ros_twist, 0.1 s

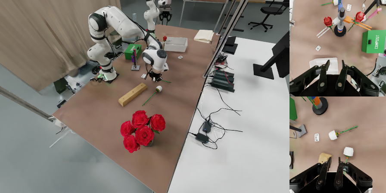R 550 -465 153, -23 18 -96, 97 -1 -23, 31. L 352 174 391, 0 -3 -100, -97 -24 1, 48. Camera 871 -1132 882, -33 50 -80, 86 50 -5

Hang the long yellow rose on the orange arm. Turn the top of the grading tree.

right_twist: {linear: {x: 0.051, y: -0.125, z: -0.094}, angular: {x: -0.67, y: -0.26, z: -0.27}}
right_gripper: {position: 0.030}
left_twist: {linear: {x: -0.032, y: -0.168, z: 0.062}, angular: {x: -0.01, y: 0.00, z: -1.85}}
left_gripper: {position: 0.048}
